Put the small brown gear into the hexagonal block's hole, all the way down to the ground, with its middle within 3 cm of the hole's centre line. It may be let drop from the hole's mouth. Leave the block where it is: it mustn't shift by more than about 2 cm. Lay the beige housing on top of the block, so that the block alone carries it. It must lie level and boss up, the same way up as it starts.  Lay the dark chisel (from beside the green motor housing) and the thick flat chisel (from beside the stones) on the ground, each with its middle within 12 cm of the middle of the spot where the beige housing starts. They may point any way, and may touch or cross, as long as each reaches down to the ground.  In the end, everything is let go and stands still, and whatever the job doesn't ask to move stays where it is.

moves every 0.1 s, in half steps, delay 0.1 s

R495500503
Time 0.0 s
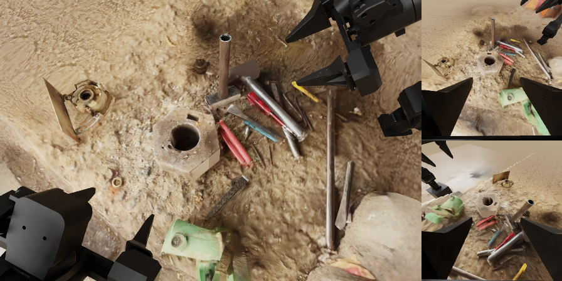C566 R531574322420560493493501600087 L467572265531567567591500458087

R478496515499506499500
R455496529497514497500
R434496546496520496500
R418502564493524493500
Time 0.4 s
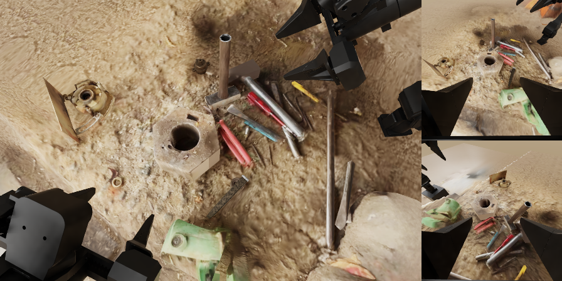C566 R525574326421561497499503600086 L467572265531567567591500458087

R407508583490528493500
R400518599490532493500
R401534613490534493500
R403546625490534493500
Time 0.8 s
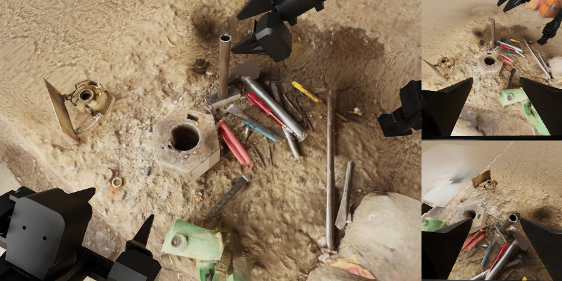C566 R507577343425565509520509598086 L467572265531567567591500458087

R414554632490534493500
R425564634490534493500
R442566631490532496500
R457568620491528498500
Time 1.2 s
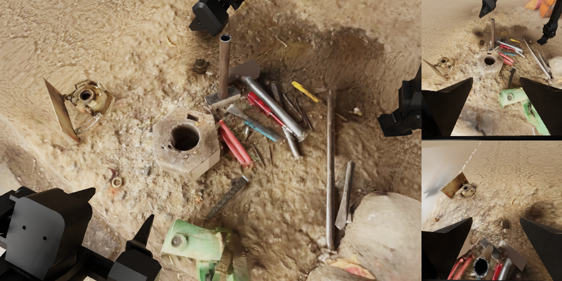C566 R491589369432570522543514589086 L467572265531567567591500458087

R470560599493522496500
R481544575496516499500
R491526546497510500500
R495510517
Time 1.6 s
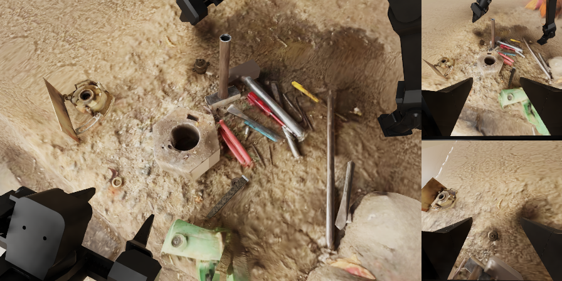C566 R487601387437572528556517581086 L467572265531567567591500458087

hold
hold
hold
hold
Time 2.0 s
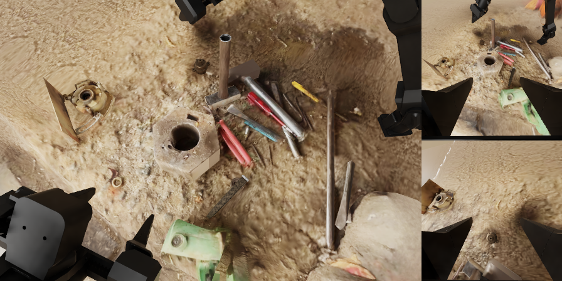C566 R486602388437572528556517581086 L467572265531567567591500458087

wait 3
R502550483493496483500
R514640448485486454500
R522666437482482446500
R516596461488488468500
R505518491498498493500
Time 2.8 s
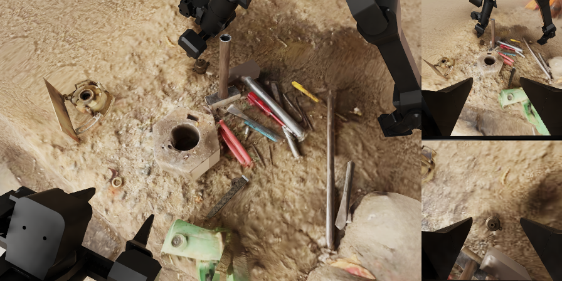C566 R490624379457589516553511584086 L467572265531567567591500458087

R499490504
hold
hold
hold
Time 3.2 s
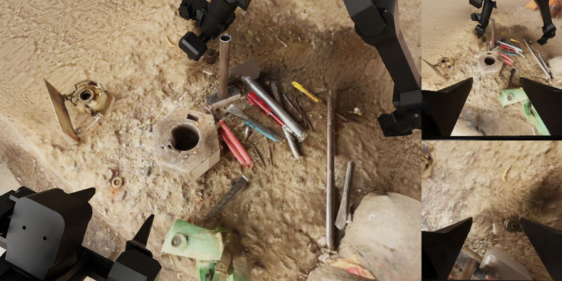C566 R490624379457589516553510584086 L467572265531567567591500458087

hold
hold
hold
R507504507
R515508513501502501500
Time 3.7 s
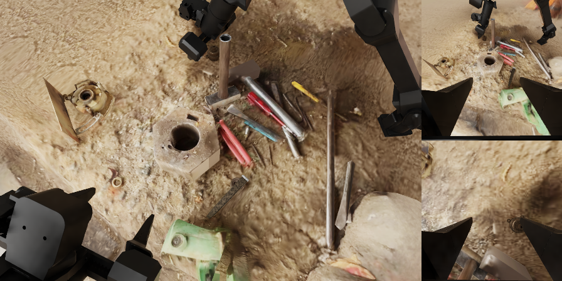C566 R490624379457589516553510584086 L467572265531567567591500458087

R519510517503504500500
R519510517503506500500
R518510516504504501500
R519512515504504501500
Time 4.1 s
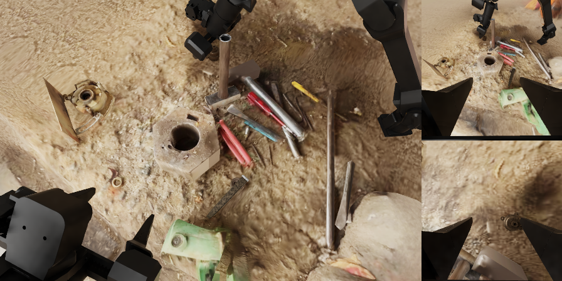C566 R494626382458589519556509583086 L467572265531567567591500458087

R519512517504506501500
R518512519504506501500
R517514518506506500496
R515516513506506500500
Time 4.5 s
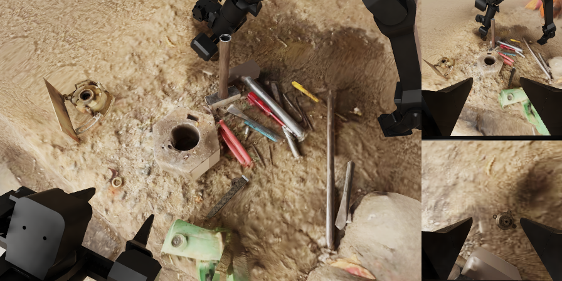C566 R498629386458588523558507581086 L467572265531567567591500458087

R514520515506508500495
R509520514506510503500
R505522510504508501500
R500524506504506501500
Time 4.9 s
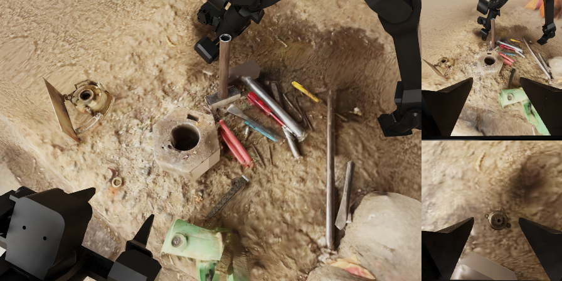C566 R500633388459587529563504578081 L467572265531567567591500458087

R499514501
R497514500
R499516501
R499516501
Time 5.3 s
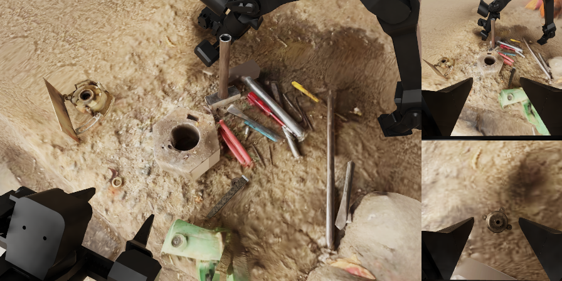C566 R500636389459586531564503577081 L467572265531567567591500458087

R499514501
R496512502
R497510500
R500504500
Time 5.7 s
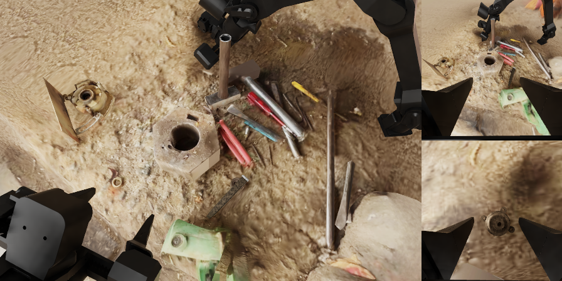C566 R500639389459586531564503577081 L467572265531567567591500458087

R500500500500500500460
R500500500500500500460
R500500500500500500460
R499500499500500500460
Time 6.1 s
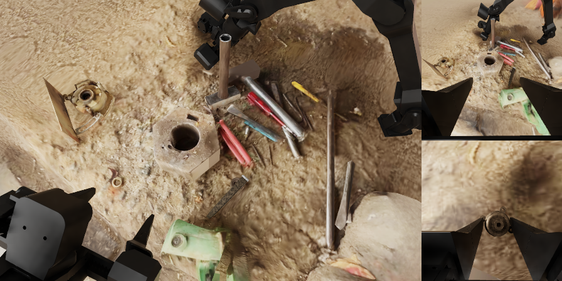C566 R500640389459586531564503577044 L467572265531567567591500458087

R500498500500500500460
R499498499500500500460
R500500500500500500460
R500488500499500499490
R501480501494500497490
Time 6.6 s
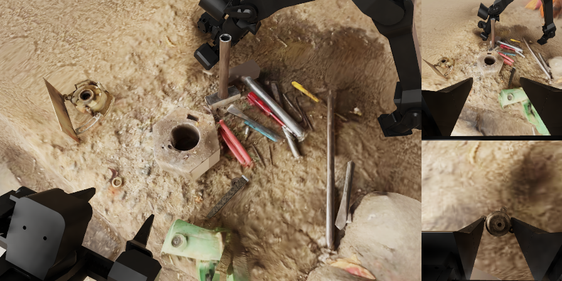C566 R500639389460586531564503576043 L467572265531567567591500458087

R500474500491502498490
R497474500491502498490
R494476500491502495490
R492476503491502495490
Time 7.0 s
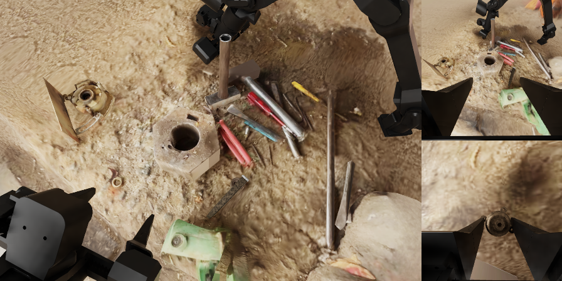C566 R500635389462589527565505576043 L467572265531567567591500458087

R493484502
R499494501
hold
hold
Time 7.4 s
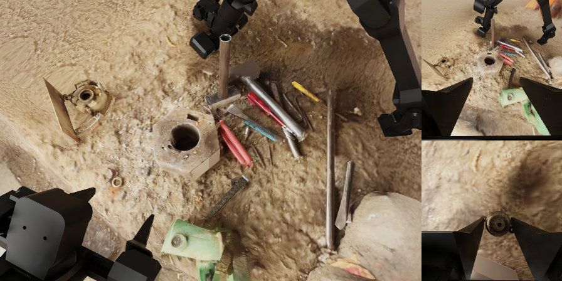C566 R499633389464590524566506575043 L467572265531567567591500458087

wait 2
R457452482509482516490
R372340436532448551490
R324234379552422577490
R387308407537446555490
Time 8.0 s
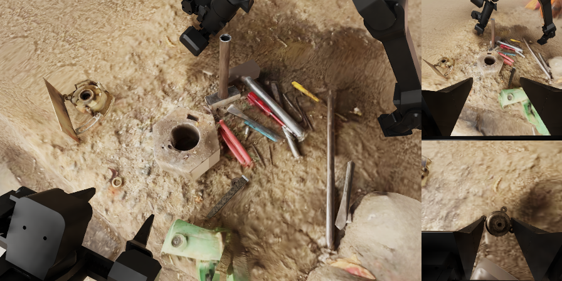C566 R483615382442577525547507588043 L467572265531567567591500458087

R446372435523468534490
R479456478509488514490
R488480486505494507490
R498490496
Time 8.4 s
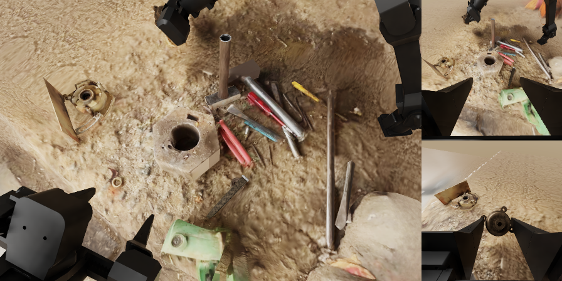C566 R469592371421558519524501597043 L467572265531567567591500458087

R502502504
hold
hold
hold
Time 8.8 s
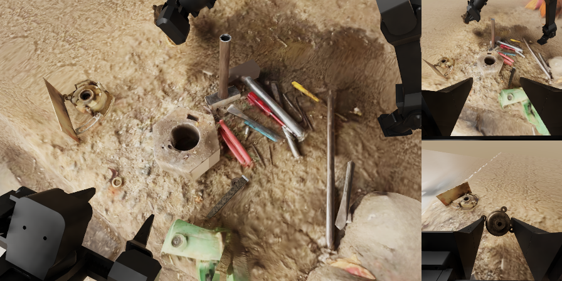C566 R469592371421558519524501597043 L467572265531567567591500458087

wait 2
R498514460498492493490
R497546368496474478490
R510580262496452459490
R540598210499440450490
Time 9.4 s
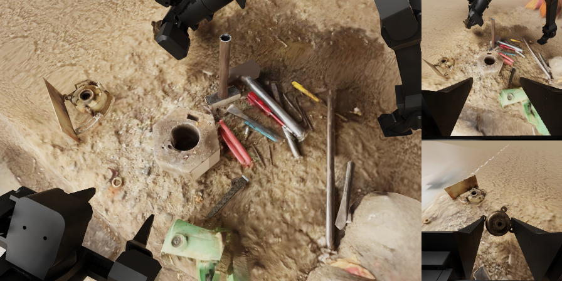C566 R469597355425566510514500599043 L467572265531567567591500458087

R564586237502444453490
R559556330503462467490
R529522432502484486490
R507504493
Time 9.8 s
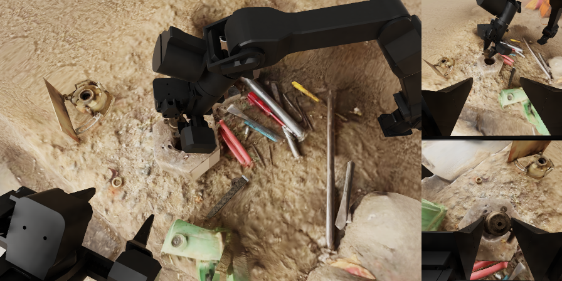C566 R478610311446583488481501598043 L467572265531567567591500458087

R499500504
hold
hold
hold
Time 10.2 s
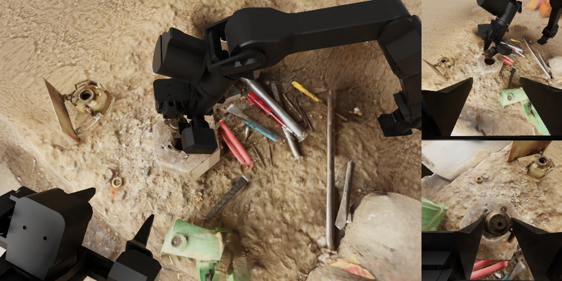C566 R478610311446583489481501598043 L467572265531567567591500458087

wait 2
R505510497498502496490
R512520492498504493490
R510524495498504493490
R504526496500504494490
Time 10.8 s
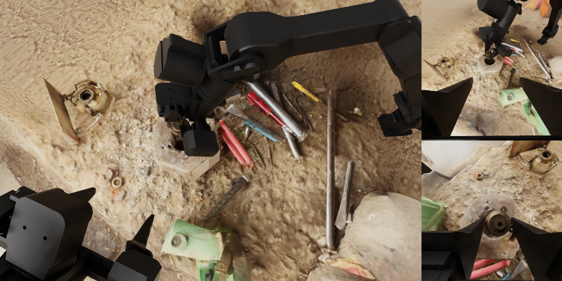C566 R480613310449585489482502598043 L467572265531567567591500458087

R501512499
R500514500
R499518499
R499514499
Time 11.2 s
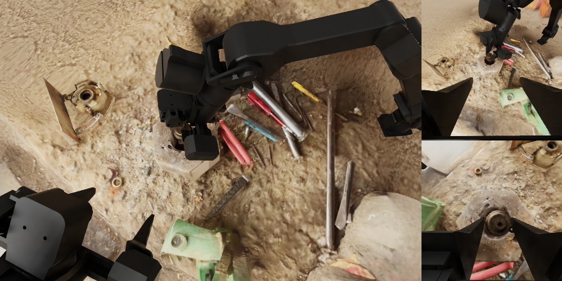C566 R481616310450586490484502599043 L467572265531567567591500458087

R500508500
R500508500
R500508500
hold
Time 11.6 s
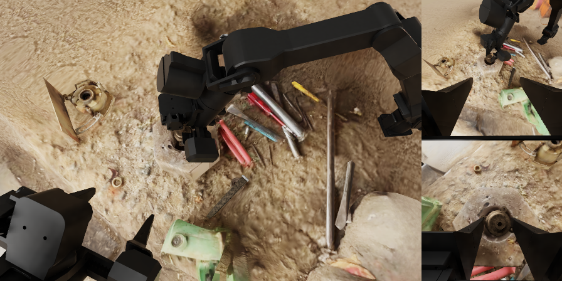C566 R481619310450586490484502599043 L467572265531567567591500458087

R499496499500500500524
R499498499500500500524
R499496499499500501522
hold
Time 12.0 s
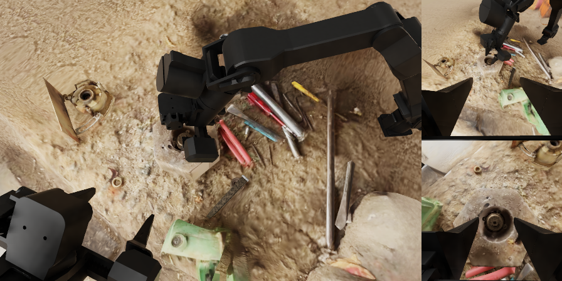C566 R480618310449586490484502599065 L467572265531567567591500458087

hold
hold
hold
hold
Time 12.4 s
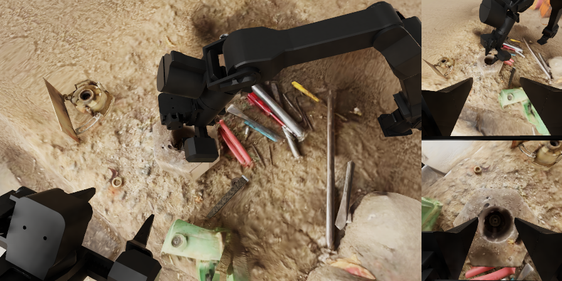C566 R480618310449586490484502599065 L467572265531567567591500458087

R501490501500500503500
R504478501500500508500
R507474501501500511500
R507472498498500514500
R514478499499500513500
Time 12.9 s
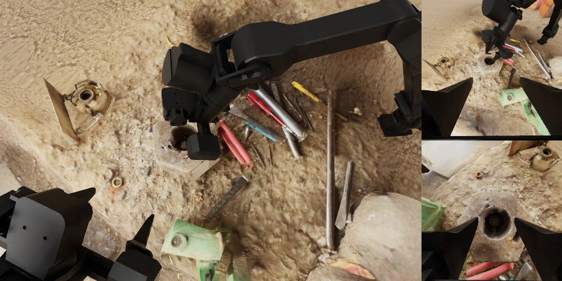C566 R481614310444582489483502599065 L467572265531567567591500458087

R520482499499500510500
R514492499500500506500
R504498498
hold
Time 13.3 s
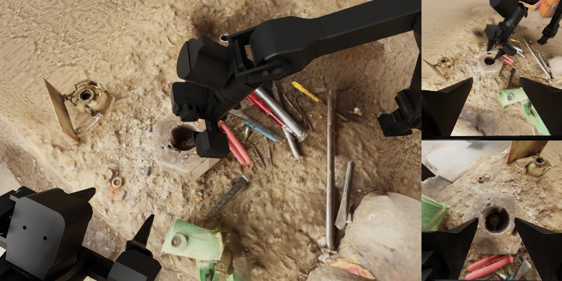C566 R484611310440579489483501599065 L467572265531567567591500458087

hold
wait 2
R507502495500498500500
R522500485501492499500
R548502468503482494500
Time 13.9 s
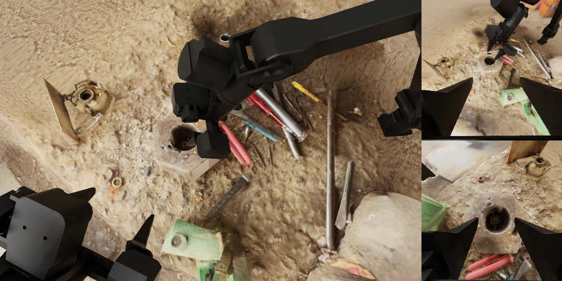C566 R485612310440579489483501598065 L467572265531567567591500458087

R570504455505474491500
R595508443508468488500
R613512440509462487500
R633516442508456485500
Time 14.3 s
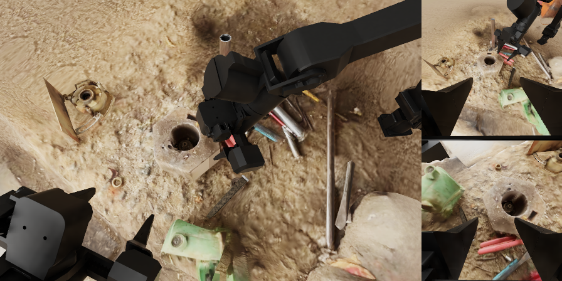C566 R499612301448583482465499594065 L467572265531567567591500458087

R646520446508452485500
R658528453508452485500
R662534463508452485500
R663538474508450485500
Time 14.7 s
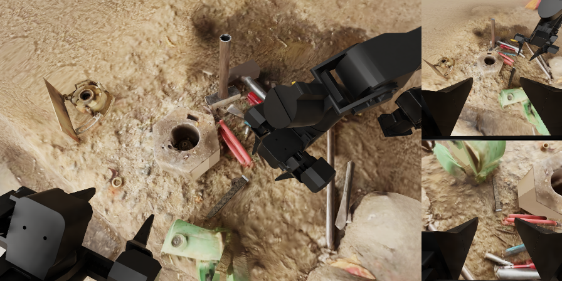C566 R528616290464589471436499577065 L467572265531567567591500458087

R658542486506452487500
R649542496505454488500
R635542503505458488500
R617540508504464490500
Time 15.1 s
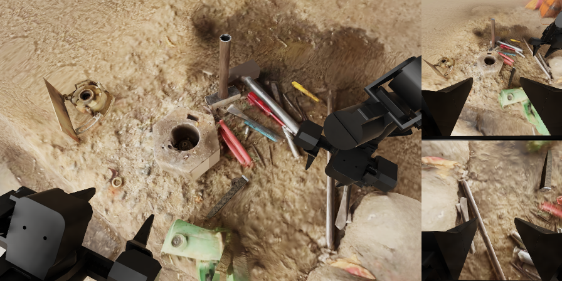C566 R558623287483593466415504553065 L467572265531567567591500458087

R593534511502472491500
R569526511501478496500
R540514506500486497500
R516506503
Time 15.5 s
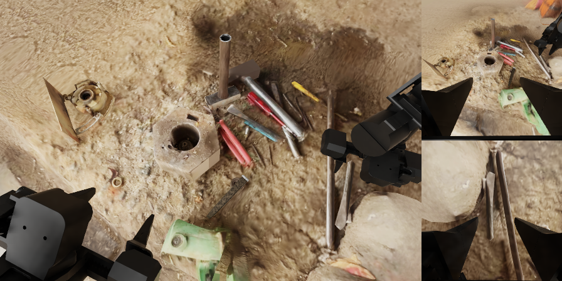C566 R574629289494594465407507536065 L467572265531567567591500458087

hold
hold
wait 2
L498500509500498500500
L489500530500490500500
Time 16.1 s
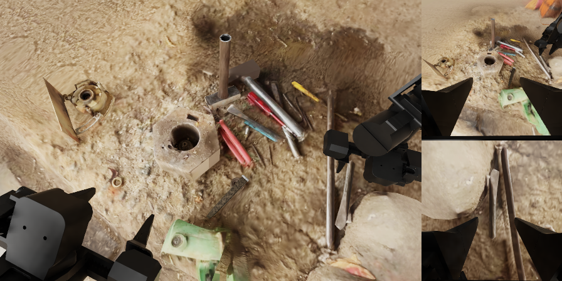C566 R575629289495594465406508534065 L467572265531567567591500458087

L478500561499482499500
L462504590497472500500
L445512615496466499500
L426522633496460499500
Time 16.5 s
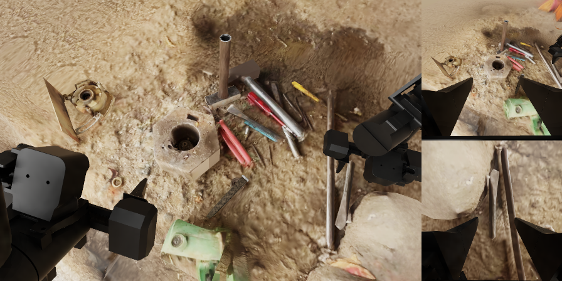C566 R575629289495594465406508534065 L462573279521568570596499472087

L408536644497456497500
L390550646499452499500
L371564640499450499500
L360576629497452500500
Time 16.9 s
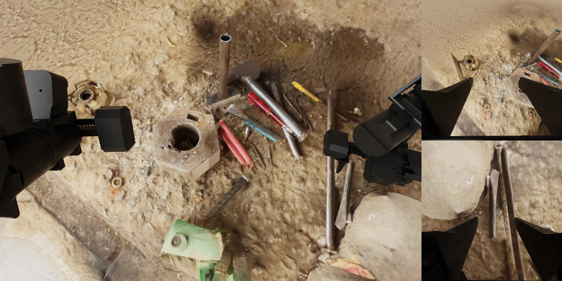C566 R575629289495594465406508534065 L441582307499570572600498503087

L353582610499454499500
L357586590499458499500
L366582568499462499500
L384572549499468499500
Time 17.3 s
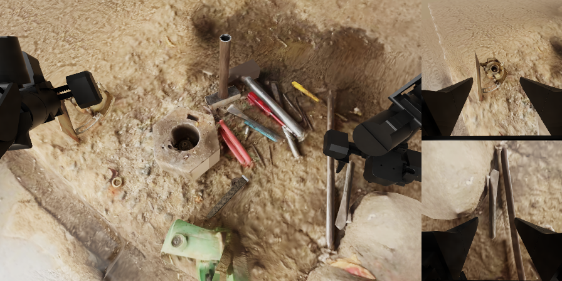C566 R575629289495594465406508534065 L412600328477571566594498534087

L414556533501476499500
L449536518501486499500
L479514505
hold
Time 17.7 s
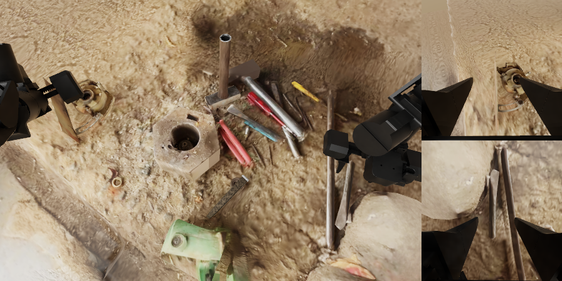C566 R575629289495594465406508534065 L396610333468572562588498547087

hold
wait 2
L498504509497500500487
L495508517494500500487
L495514517494500500486
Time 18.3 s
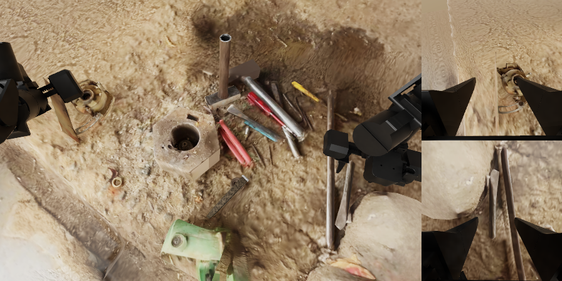C566 R575629289495594465406508534065 L396610334468572562588498548073

L495520514496500499493
L495524512496500499485
L495524509
L495524506497498500493
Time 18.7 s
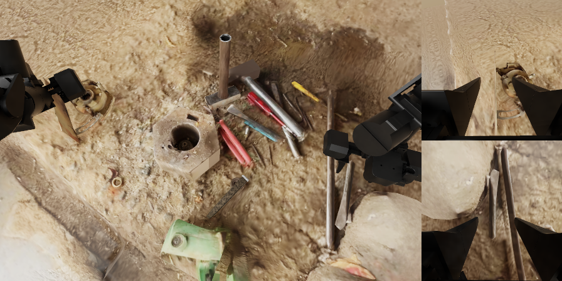C566 R575629289495594465406508534065 L395615337469574559588499548052

L499526504
L497524503
L499522504
L499520504
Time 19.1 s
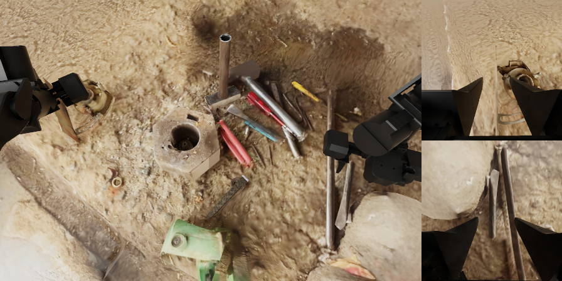C566 R575629289495594465406508534065 L394619338468575558588500548049

L497516503
L499508501
L497504500
L497502500500500500460
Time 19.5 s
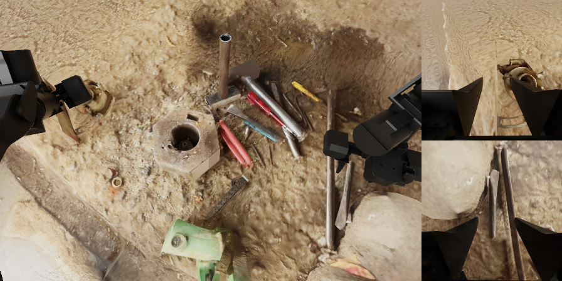C566 R575629289495594465406508534065 L394622338468575558588500548049

L500502500500500500460
L500502500500500500465
L500500500500500500487
hold
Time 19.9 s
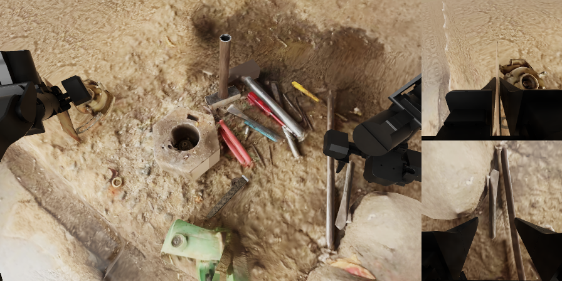C566 R575629289495594465406508534065 L394622338468575558588500548002

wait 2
L500490500501500499498
L500480500
L500472500504500496498
L500468500505500494498
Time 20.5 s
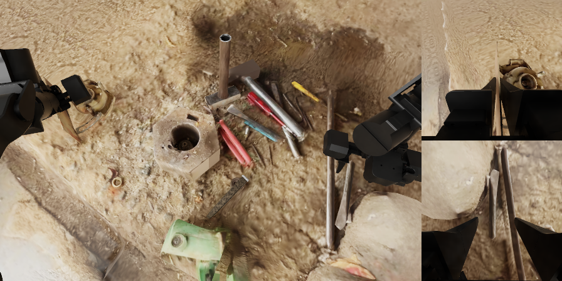C566 R575629289495594465406508534065 L394621338469576558588499548002

L500464500505500494498
L501460501507500495498
L506456503510500495498
L507458501510500495498
